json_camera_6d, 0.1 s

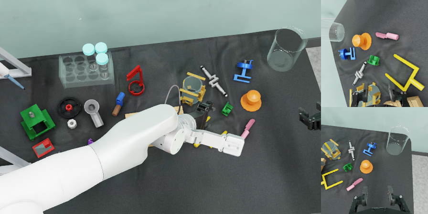R 363 8 953, -23 -37 90, 95 -28 13, 40. L 128 28 1080, 49 -12 86, -25 93 27, 40. Camera 1083, 0 -44 -90
{"right": {"position": [0.363, 0.008, 0.953], "rotation": [-0.205, -0.886, -0.415, 0.950, -0.281, 0.132], "gripper": 0.040}, "left": {"position": [0.128, 0.028, 1.080], "rotation": [0.836, 0.345, -0.426, -0.245, 0.930, 0.272], "gripper": 0.040}}

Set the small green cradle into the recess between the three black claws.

{"right": {"position": [0.363, 0.008, 0.953], "rotation": [-0.206, -0.886, -0.415, 0.950, -0.282, 0.132], "gripper": 0.040}, "left": {"position": [0.144, 0.024, 1.093], "rotation": [0.797, 0.440, -0.413, -0.331, 0.891, 0.310], "gripper": 0.040}}
